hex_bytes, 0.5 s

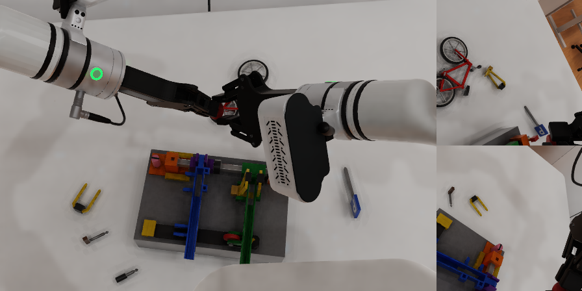R 9 548 310, -63 67 39, -19 -62 76, 23. L -15 541 308, 74 66 8, 64 -67 -38, 9. Camera 753, 0 91 43, 100 0 0

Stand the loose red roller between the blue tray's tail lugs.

7F77FB7FE800800800FFF8117F47F8817801806FFF
